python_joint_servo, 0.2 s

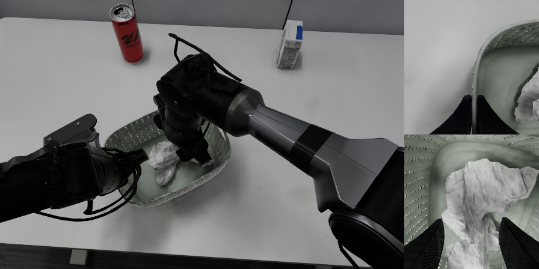R joints 51 120 -99 -1 65 101, 284 49 119, 8 12 -99, -76 -63 -14, 46. L joints -51 78 -41 26 48 -96, 212 158 123, 34 5 -94, 51 -85 14, 3. Camera 24 -12 678, 45 3 -89, 8 -100 0
right.servo_j([0.898, 2.091, -1.729, -0.019, 1.139, 1.768])
right.gripper.move(0.046)
left.servo_j([-0.888, 1.367, -0.717, 0.460, 0.839, -1.675])
left.gripper.move(0.003)

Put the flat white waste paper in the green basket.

right.servo_j([0.870, 1.973, -1.751, -0.096, 1.135, 1.485])
right.gripper.move(0.047)
left.gripper.move(0.000)
